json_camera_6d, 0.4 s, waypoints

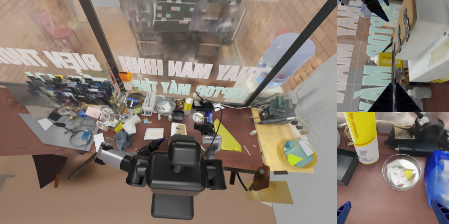R 296 95 1259, -7 -42 91, 100 -8 4, 103. L -32 226 1192, 81 -46 35, 2 62 78, 6. Camera 1345, 0 -47 -88
{"right": {"position": [0.296, 0.095, 1.259], "rotation": [-0.055, -0.906, -0.420, 0.996, -0.080, 0.043], "gripper": 0.103}, "left": {"position": [-0.032, 0.226, 1.192], "rotation": [0.583, 0.631, -0.513, 0.015, 0.622, 0.783], "gripper": 0.006}}

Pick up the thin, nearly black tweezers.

{"right": {"position": [0.296, 0.095, 1.259], "rotation": [-0.055, -0.906, -0.420, 0.996, -0.080, 0.043], "gripper": 0.103}, "left": {"position": [-0.040, 0.241, 1.204], "rotation": [0.520, 0.752, -0.404, 0.006, 0.470, 0.882], "gripper": 0.003}}
